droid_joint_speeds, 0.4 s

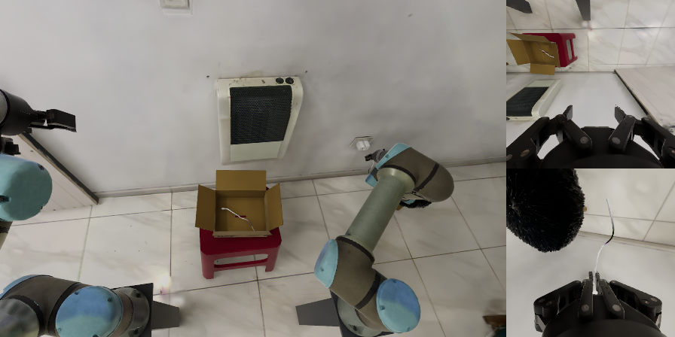R joints 44 -5 66 -189 -78 -48, 778 -758 428, 60 -21 -77, -11 94 -34, 7. L joints 72 -126 113 -105 -83 -14, 370 456 1121, 47 3 -88, -8 100 -1, 88. Camera -22 49 1617, 50 -8 -86, -3 -100 8

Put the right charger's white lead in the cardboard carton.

[0.00, -0.40, 0.31, 0.09, 0.00, 0.00, 1.00, 0.00, 0.00, 0.00, 0.00, 0.00, 0.00, 0.00]
